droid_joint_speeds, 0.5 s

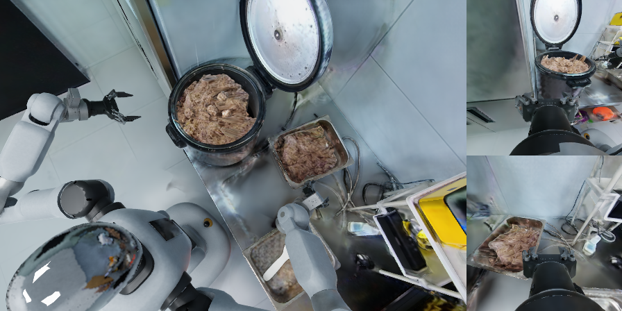R joints -130 -42 65 112 134 11 46, 584 -304 160, 71 -15 -69, -21 -98 0, 76. L joints 142 -53 -113 -121 -53 34 53, 301 460 289, 76 -33 -56, -38 -92 2, 102. Camera 223 -134 1219, 20 18 -96, 68 -73 0

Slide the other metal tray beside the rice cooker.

[0.15, 0.29, -0.15, 0.23, -0.14, -0.04, 0.07, 0.25, 0.00, 0.00, 0.00, 0.00, 0.00, 0.00, 0.00, 0.00]
